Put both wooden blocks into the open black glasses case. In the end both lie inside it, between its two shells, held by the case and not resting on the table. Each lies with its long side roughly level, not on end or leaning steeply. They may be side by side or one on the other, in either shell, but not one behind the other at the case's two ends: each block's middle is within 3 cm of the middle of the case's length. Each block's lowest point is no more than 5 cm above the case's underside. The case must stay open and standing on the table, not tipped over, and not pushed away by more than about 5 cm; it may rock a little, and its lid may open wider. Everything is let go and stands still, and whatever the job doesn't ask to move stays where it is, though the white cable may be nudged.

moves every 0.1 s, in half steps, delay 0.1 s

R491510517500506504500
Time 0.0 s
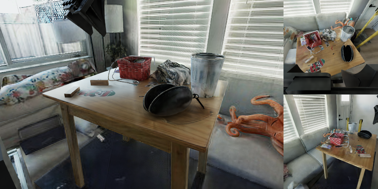C523 R469505369555568549567499425073

R479520536497514508500
R472532554495522512500
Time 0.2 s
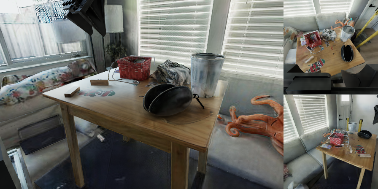C523 R468505370556567549566500425073

R469546566493530515500
R480552549491534517500
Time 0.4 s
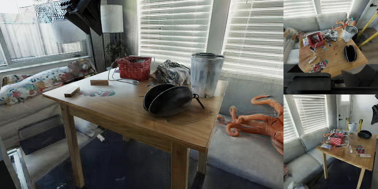C523 R465505376555568549565501424073

R481562541489538517492
R479562538486542519492
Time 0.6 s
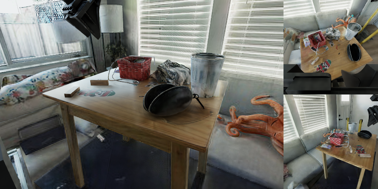C523 R463508382555570544560503420068

R470566546486542519500
R466574548484542521495
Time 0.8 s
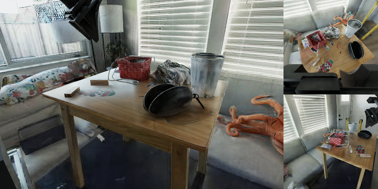C523 R460511388556573540554505416065

R465578541484542521491
R467578540482542521500
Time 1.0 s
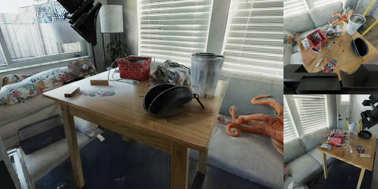C523 R458514392555575537549506413055

R465580539482542521496
R465580539482542519491
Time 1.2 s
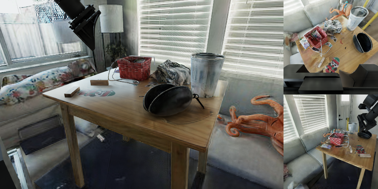C523 R456518398554578531542507410053

R463582535481542519500
R461586533481540519496
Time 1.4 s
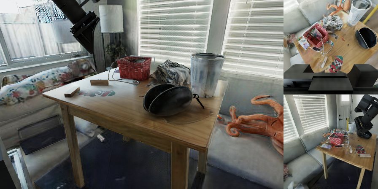C523 R453522403553581526535508406046

R461586533481540519493
R464584527481538519500
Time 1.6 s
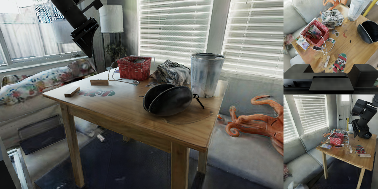C523 R450527408551584521527508404040

R473568510481530513500
R476564502481526511500
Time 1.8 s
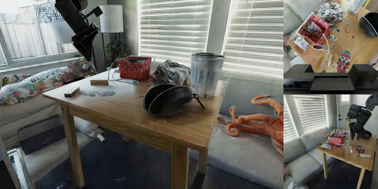C523 R448531413549586516519508402041

R478558496481524511500
R480558502481520509500
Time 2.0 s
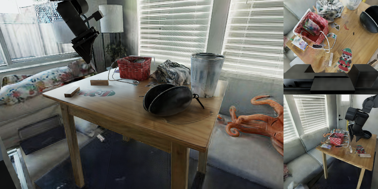C523 R447534415547587513514507401041

R480558498481518509500
R479556492481514509500
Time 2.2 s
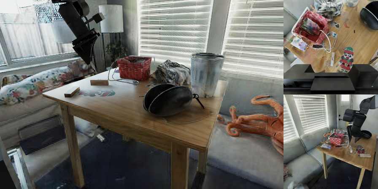C523 R446535417547588511510507401041

R481552490481512509500
R481548490481512509500
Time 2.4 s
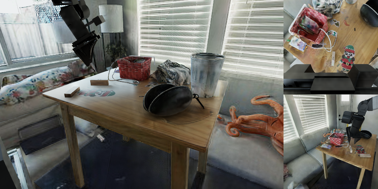C523 R445537418546589508506506400041

R481548492483510509500
R479550490483510509500
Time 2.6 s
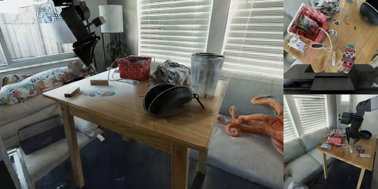C523 R445538419545589508504506400041

R479552488481508509500
R481548486481506509500
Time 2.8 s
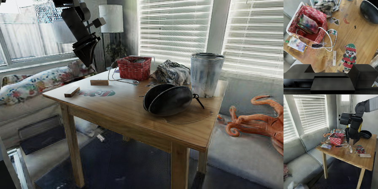C523 R445539420545589507502506400041

R481544484483504507500
R484540479483502507500
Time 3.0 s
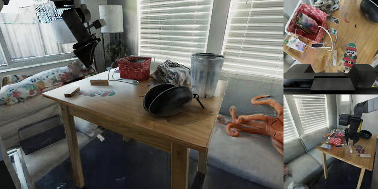C523 R445539420545589506501506400041

R484538479483502507500
R484538479483502507500
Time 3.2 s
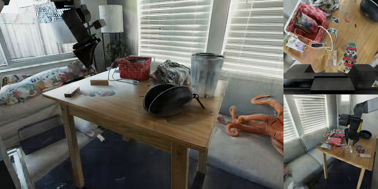C523 R445540420545589505501506400041

R484538479483502507500
R487534483486502505500
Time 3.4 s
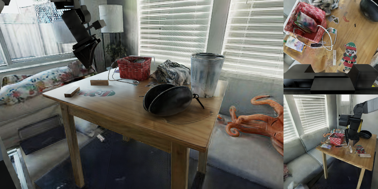C523 R444541420544590504501504400041

R491524487490500503500
R496510494
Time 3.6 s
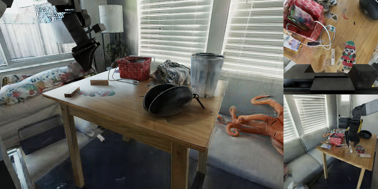C523 R443544418542591499500499400041

hold
hold
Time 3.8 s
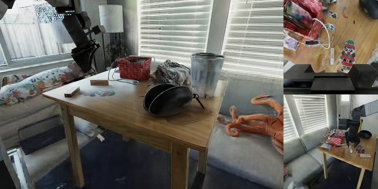C523 R442544418542591498500498400041

hold
R522516498502502500500
R540528495
R547536494502504500500
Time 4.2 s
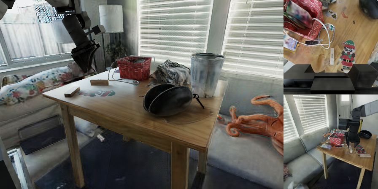C523 R443545418542591499500498400041

R553542492
R553540494
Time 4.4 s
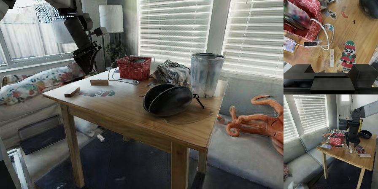C523 R445546417542591498498499400041

R544540497
R536536499
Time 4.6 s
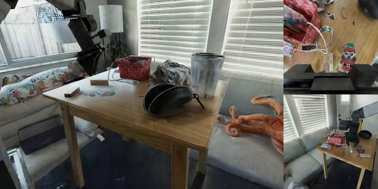C523 R448548417542591498497499400041

R530534498
R528530498
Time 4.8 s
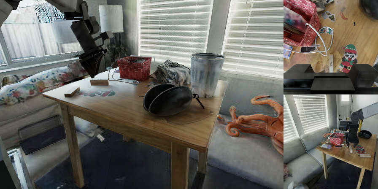C523 R450550417542591498497499400041

R528530496
R529530494
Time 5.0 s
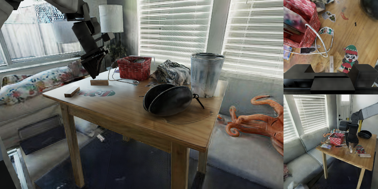C523 R451551417542591498497500400041

R529530492
R525528494
